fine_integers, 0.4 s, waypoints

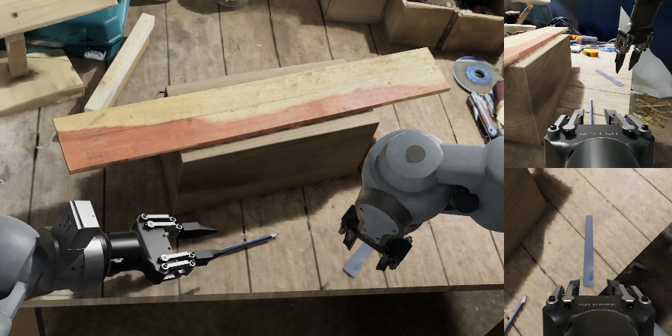R 432 -158 52, 20 -21 -96, -69 -73 1, 44. L 460 55 49, 28 -90 -34, -95 -30 1, 34. Camera -1 201 856, 58 -21 -79, -12 -98 17
43216,-15828,5150,27828,-11067,3982,4388,46045,5459,4944,17150,-12563,12005,3350

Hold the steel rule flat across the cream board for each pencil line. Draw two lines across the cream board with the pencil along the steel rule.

40481,-15569,10604,27951,-11041,4031,5956,42963,5281,10091,17133,-12619,12033,5955
